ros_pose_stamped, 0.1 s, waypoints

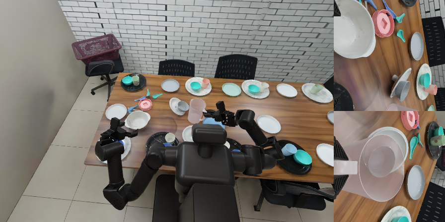R 466 -94 185, 59 54 -61, 68 -74 0, 21. L 267 442 238, 74 -34 -58, -41 -91 1, 108. Camera -294 161 1187, 60 4 -80, 7 -100 0
right_pose: {position: {x: 0.4663, y: -0.0936, z: 0.1848}, orientation: {x: -0.835, y: -0.326, z: -0.414, w: 0.162}}
right_gripper: {position: 0.0211}
left_pose: {position: {x: 0.2673, y: 0.4423, z: 0.2384}, orientation: {x: 0.869, y: -0.187, z: 0.447, w: 0.100}}
left_gripper: {position: 0.1078}

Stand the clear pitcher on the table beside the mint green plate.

right_pose: {position: {x: 0.4664, y: -0.0936, z: 0.1848}, orientation: {x: -0.835, y: -0.324, z: -0.416, w: 0.160}}
right_gripper: {position: 0.0000}
